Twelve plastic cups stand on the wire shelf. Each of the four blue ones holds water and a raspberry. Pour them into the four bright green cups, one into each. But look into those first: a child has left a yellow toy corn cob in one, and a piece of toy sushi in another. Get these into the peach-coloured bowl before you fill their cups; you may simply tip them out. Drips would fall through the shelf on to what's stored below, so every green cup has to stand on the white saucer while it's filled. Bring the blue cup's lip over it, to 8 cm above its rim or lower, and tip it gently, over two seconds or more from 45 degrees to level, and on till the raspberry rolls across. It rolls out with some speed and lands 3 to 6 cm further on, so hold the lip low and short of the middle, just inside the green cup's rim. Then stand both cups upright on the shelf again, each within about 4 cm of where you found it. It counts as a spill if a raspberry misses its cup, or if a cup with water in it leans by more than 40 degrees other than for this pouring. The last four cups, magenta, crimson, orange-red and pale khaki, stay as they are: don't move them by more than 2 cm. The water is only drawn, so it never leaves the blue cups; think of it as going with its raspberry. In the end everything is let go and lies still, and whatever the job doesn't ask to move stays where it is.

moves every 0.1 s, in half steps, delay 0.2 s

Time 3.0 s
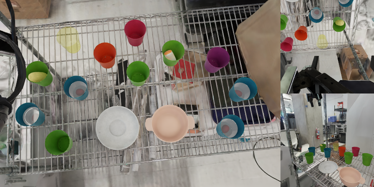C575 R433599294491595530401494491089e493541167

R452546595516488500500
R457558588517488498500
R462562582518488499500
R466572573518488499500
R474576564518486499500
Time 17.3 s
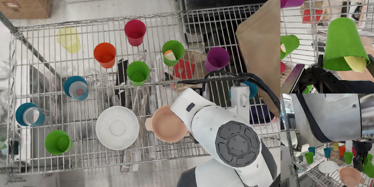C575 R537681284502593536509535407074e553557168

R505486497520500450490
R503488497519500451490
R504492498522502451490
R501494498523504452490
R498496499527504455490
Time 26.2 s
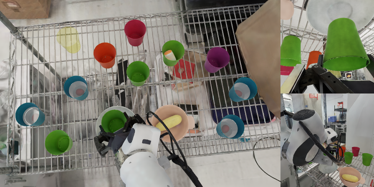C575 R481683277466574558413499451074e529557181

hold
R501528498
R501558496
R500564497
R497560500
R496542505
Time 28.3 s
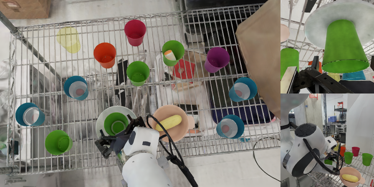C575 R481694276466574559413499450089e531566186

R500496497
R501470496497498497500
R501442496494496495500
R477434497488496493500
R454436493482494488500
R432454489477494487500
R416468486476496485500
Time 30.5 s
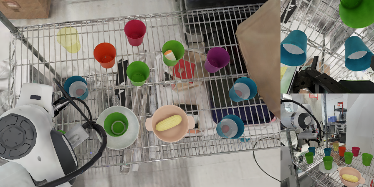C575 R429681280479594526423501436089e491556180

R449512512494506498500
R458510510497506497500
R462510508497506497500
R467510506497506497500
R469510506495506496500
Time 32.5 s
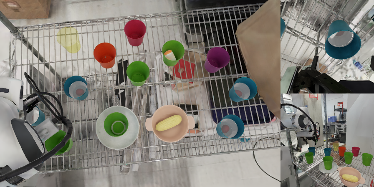C575 R414683282480595524422500438089e482564182

hold
hold
hold
hold
hold
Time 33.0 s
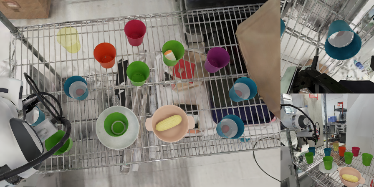C575 R414684283481595524421500439089e481565182

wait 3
R497522497
R497544497
R497566497
R494580501
R491566508
R491548514
R490524515507498501500
R492506517507498501500
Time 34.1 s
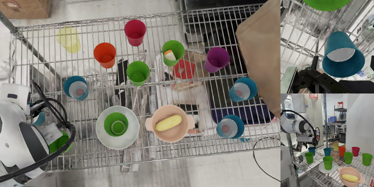C575 R415695280481596521421498439089e480570184

R491498514507498501500
R493496512507498501500
R494498511506498499500
R495498509506498499500
R497500507506498499460
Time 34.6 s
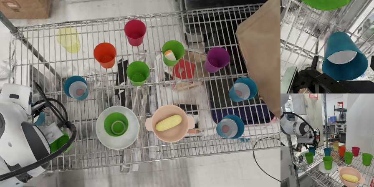C575 R414696281481596522421498439089e480572185

R498502506504498501460
R500502503503498500460
R502502501501498498460
R502502501500500500460
R503502500500500500460
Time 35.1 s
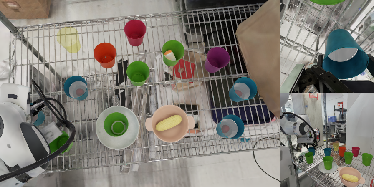C575 R413696282481595524421500438075e479572184

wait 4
R504476501
R504450501
R520412501
R535374498
R542378490496516502490
R546398475492532501490
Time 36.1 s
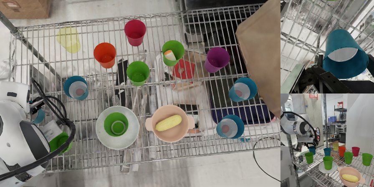C575 R414690286480594527421501439075e480570184

R543426463487546503490
R540448457487552503490
R538460459487552503490
R534464461487548503490
R530464463487542503490
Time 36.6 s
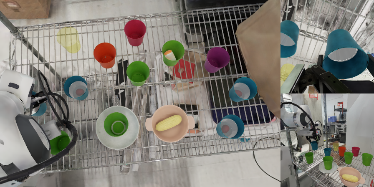C575 R422679287485594529409498460075e482561180

R523468465490530502490
R521468465490526502490
R521470465490526502490
R522470466490530502490
R522470466490530502490
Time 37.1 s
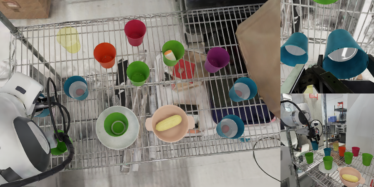C575 R425677287489595530403496478075e480559177

R516472467490524502490
R511474465492516501490
R506476467492508501490
R505476465492506501490
R504476467492504501490
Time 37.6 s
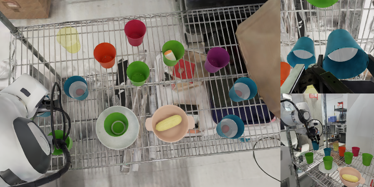C575 R428676287492595531401495489075e479557176

R504476467492504501490
R503476471493502499490
R502480478
R502490488
R503498497
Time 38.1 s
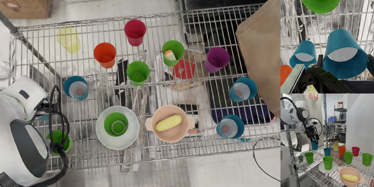C575 R428674283492596528400494492075e479555175

R502506501
R501508506
R497506507
R495504509
R495504509
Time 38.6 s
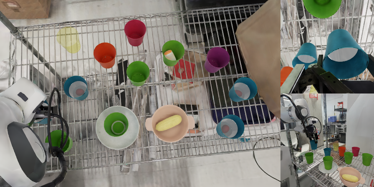C575 R429673281493596527400495492075e480553173

R495504509
R495504509
R495504509
R495504509
R495502509
R495502509
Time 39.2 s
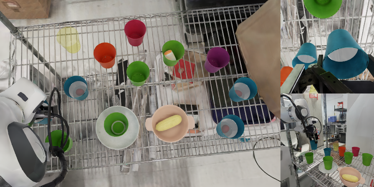C575 R429673281493596527400495491075e480553173

R497502507
R499500504
hold
hold
hold
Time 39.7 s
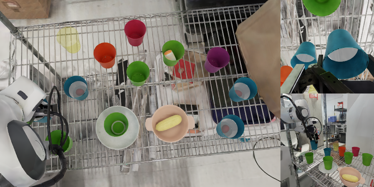C575 R428674282493596527401495491075e479554174

R513496500500518503490
R524494502499534504490
R536494501496550505490
R539492496496556505490
R540492489495560503490
R542494483492560504490
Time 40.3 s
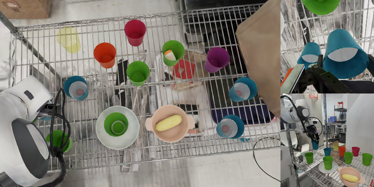C575 R432673285495596528401492509075e479554173

R543494478490562502490
R546494478490562502490
R547494477490562502490
R547492477490562502490
R546492478490562502490
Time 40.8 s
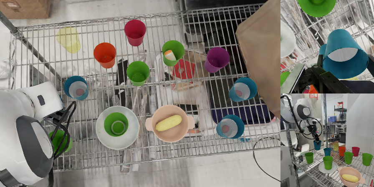C575 R438673285501596527409490539075e477554172

R546492478490562502490
R545492480492564504490
R545492480492564504490
R544494481490564502490
R544494481490562502490
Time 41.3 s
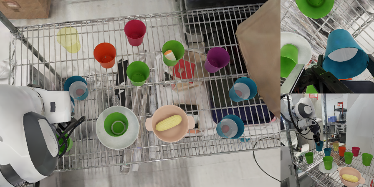C575 R447673284507597522431489572075e475554171

R542496483490562502490
R543498486492562504490
R541502487492564504490
R541504487490564502490
R540506489490564502490
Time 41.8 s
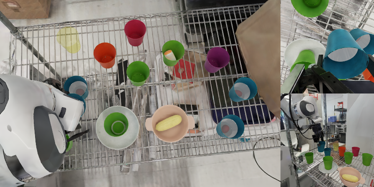C575 R454673283510598516458489590075e475553171

R539508490492562501490
R526506490493546499490
R523508490493542499490
R522508489493542499490
R522508489493540502490
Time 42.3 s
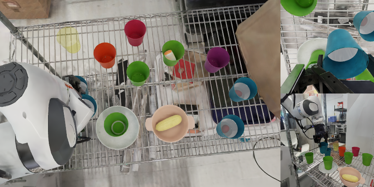C575 R462674283511599509491492599075e476555172

R519506489494532501490
R516508490493530499490
R514510489493532499490
R513512490492536501490
R515514491493536502490
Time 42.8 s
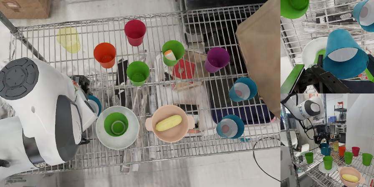C575 R464676283511599506508493599075e475556173

R512510492494528501490
R509504492494518501490
R508500491494512498490
R505498491494510498490
R505498491494510498490
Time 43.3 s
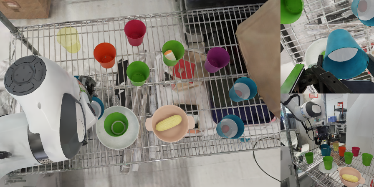C575 R466678283511599504519494598075e475558174

R505498491496510499490
R506498492496506499490
R505498497
R504500498
hold
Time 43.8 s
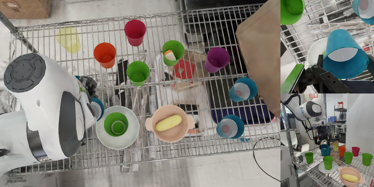C575 R466677282511599502523496597075e475558174

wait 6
R501494498507500511490
R504490498511500522490
R508484493516500534490
R513478484520498545490
R515474476522498549490
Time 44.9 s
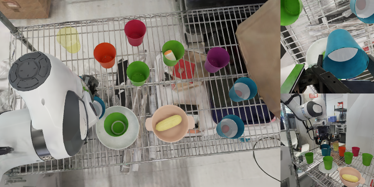C575 R467678283508600504525494597075e477558175

R511474470524496550490
R506478467523496547490
R502484466523496545490
R502488468521498538490
R504492470519498531490
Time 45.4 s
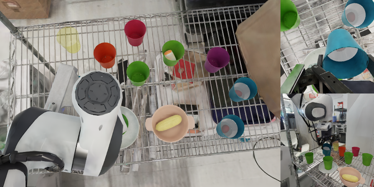C575 R468677285476596517528490596075e489551175

R507492472518498525490
R507492472516500521490
R509492474515500520490
R510492475515500517490
R513494474515500517490
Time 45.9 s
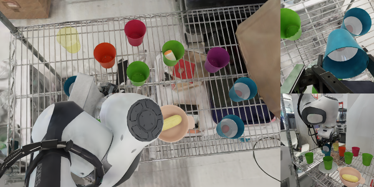C575 R467677284457587525530487595075e500549177

R513496474515500517490
R516500474515500517490
R516502474513500516490
R513506474512500517490
R510508475512500517490
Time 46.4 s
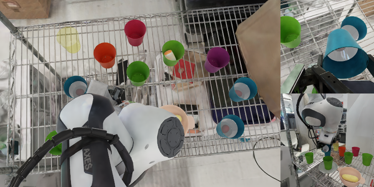C575 R468676284446578532532484593075e507549177

R509510474511500519490
R509512474511500519490
R509512474509500520490
R509512474509500520490
R506512474509498520490
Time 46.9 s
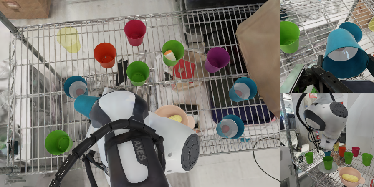C575 R469675284436567538535481592075e514550178

R506512474511500519490
R506512474511500519490
R505512471511500519490
R505512471509500520490
R505512471509500520490
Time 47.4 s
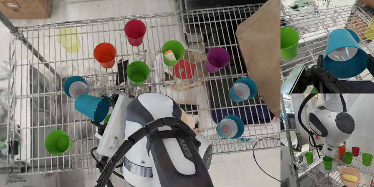C575 R470675283428555542537480591075e520552179

R507512472509500520490e525512505
R505510471509500520490e523512503
R505510471509502520490
R507512472508502519490
R510512472508502519490
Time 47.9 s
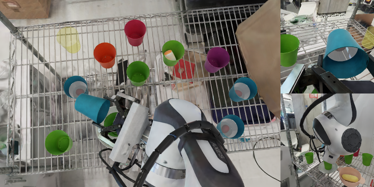C575 R471674283420539545540479589075e527556181

R510512472508502519490
R509512474509502520490
R507512475509502520490
R507512475509502520490
R506512479509504520490
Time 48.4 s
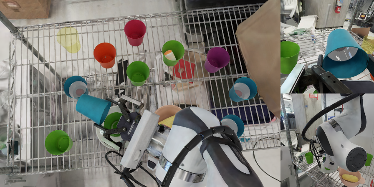C575 R472673281415526546542479588075e531559182

R507512482510504523490
R504512485510504523490
R503514487510504523490
R504514488510504523490
R502512488510502523490
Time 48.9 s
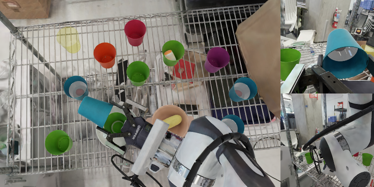C575 R474672279413510548545479587075e537565183

R502510488510502523490
R499512489507502516490
R496516489502500510490
R492516488
R490514487
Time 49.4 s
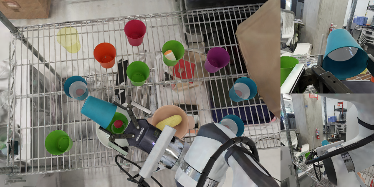C575 R476671279413494549549480585075e542572184

R489514486
R488514483
R490516484
R493514484
R494510488
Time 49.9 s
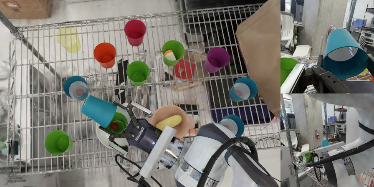C575 R475671279413492549550481585075e543574185

R498506490
R499502494
hold
hold
hold
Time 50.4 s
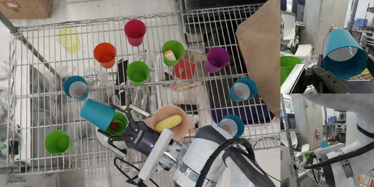C575 R474673278413492548549481585075e543575185

hold
R502496501
R500496500
R500494500
R501496498
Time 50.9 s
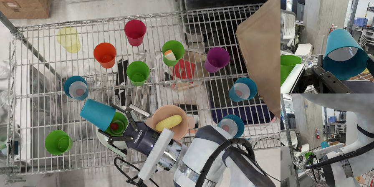C575 R475673278413493549549481585075e543574185

hold
hold
hold
hold
hold
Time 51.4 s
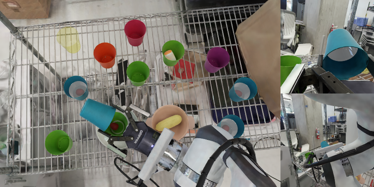C575 R475673278413494549549481585075e543574185

hold
R497504503496500492490
R493506505492500481490
R488506506487500469490
R481502508482500459490
R477500507477500453490
R474496507473500450490
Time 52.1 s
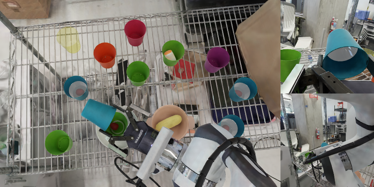C575 R475676278413506549547479586075e540569184

R474496507472502452490
R477498507472502452490
R483500505472502452490
R487502503472502452490
R490500502472502452490
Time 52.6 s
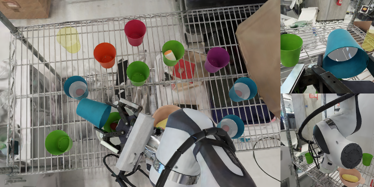C575 R471676280419538546540478589075e529557181

R490498502473502450490
R489494504475502451490
R488492506475502451490
R488488506480498455490
R488484506484494459490
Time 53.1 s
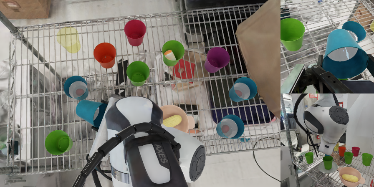C575 R470677280439571536532480593075e514549177

R479482506497482469490
R473480504506470477490
R468484505513460484490
R462490505514456486490
R457494506516450487490
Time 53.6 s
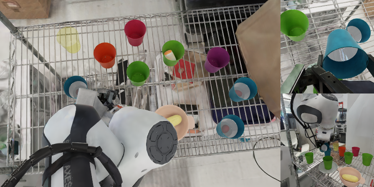C575 R466673280452583529518477596075e505545174

R448494507517448488490
R442496507517446488490
R440498508517444488490
R440500508517444488490
R438504509517444488490
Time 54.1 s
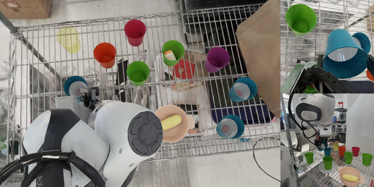C575 R460671280453585525488465593075e503545173

R440506511517444488490
R439510512516444490490
R439514512516444490490
R437516514516444490490
R437518514517444488490
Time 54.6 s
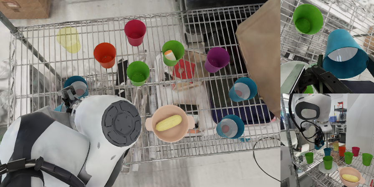C575 R451669279454587520452457577075e500545173

R437518514517444488490
R437518514517444488490
R437518514516444490490
R437518514514446489490
R439520512516446487490
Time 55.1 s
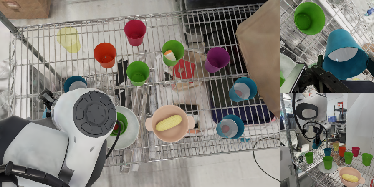C575 R443669280456588517427454551075e498547175

R439522512516444487490
R439522512516444487490
R440524513516444487490
R442526515516444487490
R443528513516444487490
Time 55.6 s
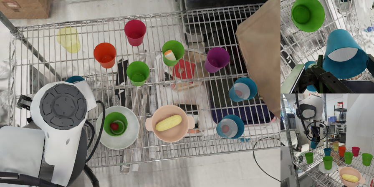C575 R434669280460590515412458520075e494550176

R442530512516444487490
R442534512516444487490
R444536512515446484490
R457532512509460489490
R460532511509462489490
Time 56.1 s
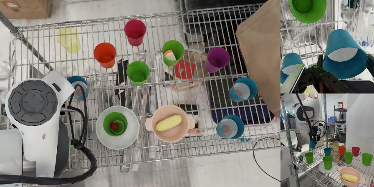C575 R427671280463592514407465488075e491553178

R467532512508464491490
R468534510508464491490
R474530510503474493490
R474532510503476493490
R474530510503476493490
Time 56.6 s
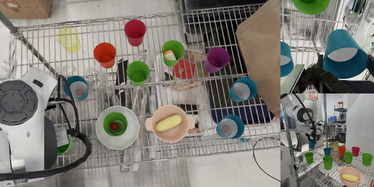C575 R422673281466593514410472465075e489556179

R472532509505474491490
R472534509506472492490
R475534508503476493490
R480530509502482494490
R484526510501488496490
